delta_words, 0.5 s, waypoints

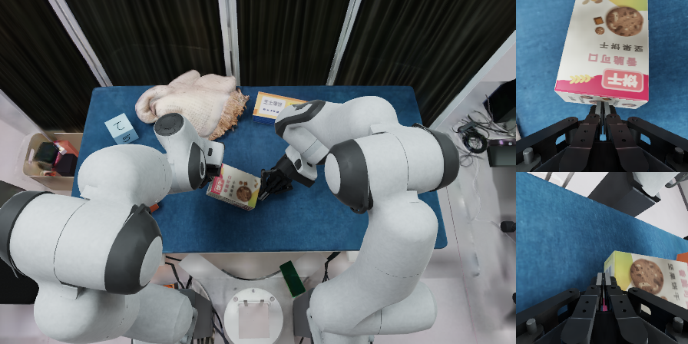R 30 1134 391, -62 62 -49, -75 -64 14, 2. L -139 1079 428, 16 99 0, -13 2 -99, 1. Camera 1177, 1 92 38, 100 -1 0

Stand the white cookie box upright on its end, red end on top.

R right 12 down 16 near 4 ccw 2 tipleft 1 close 2 L right 58 up 38 near 22 tipnear 2 tipright 1 close 1
